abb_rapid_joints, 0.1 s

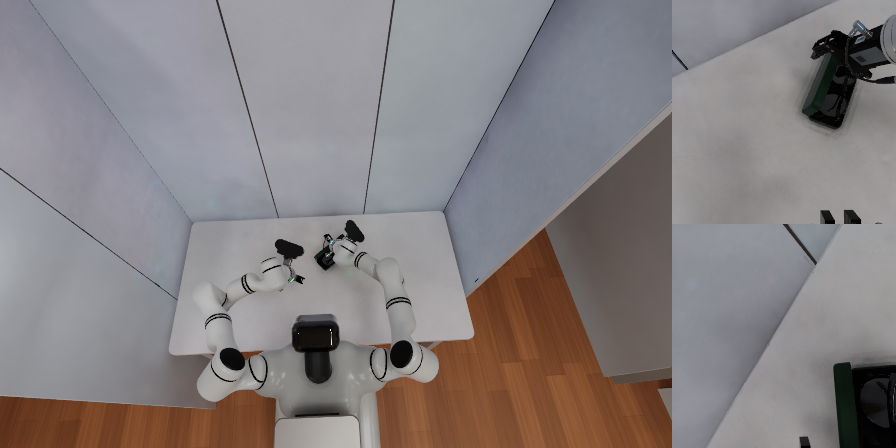R joints 77 103 -156 -38 -111 -35 -69, 548 -51 96, 51 15 -84, -68 -53 -51, 49. L joints -57 -96 111 107 129 104 -227, 357 88 216, 30 -10 -95, -47 -88 -6, 13. Camera -114 -33 1474, 48 -3 -88, -6 -100 0
T_ROB_R: MoveAbsJ [76.7,103.4,-155.7,-38.3,-111.2,-35.1,-69.0], vmax, fine, tool0;
T_ROB_R: g_MoveTo 49.2;
T_ROB_L: MoveAbsJ [-57.2,-96.2,111.1,106.6,129.0,104.1,-226.6], vmax, fine, tool0;
T_ROB_L: g_MoveTo 13.0;

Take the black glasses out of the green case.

T_ROB_R: MoveAbsJ [75.1,99.4,-159.8,-50.0,-119.8,-38.3,-55.9], vmax, fine, tool0;
T_ROB_R: g_MoveTo 50.0;
